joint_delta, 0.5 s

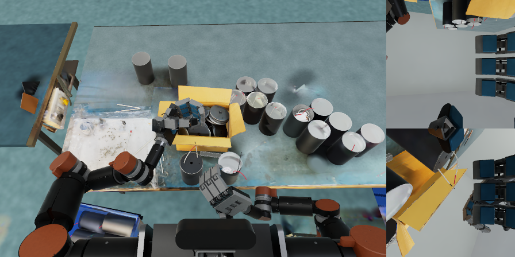R joints 135 -84 -9 77 -131 -66 -64, 300 -8 222, 90 30 -31, -27 -18 -95, 28, tips -99 -66 136, -95 -105 132, -70 -123 129, -44 -137 125. L joints -150 -82 -28 109 13 -67 22, 470 29 423, -29 -94 19, 81 -34 -48, 34, tips -100 66 135, -97 112 134, -70 127 131, -42 138 125. Camera -18 33 1232, 48 2 -88, 0 -100 -2

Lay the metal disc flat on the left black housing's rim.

R500503500504500501500503t500500500i501501499r500500500 L500500500500500500500502t500501500i500500500m500500500
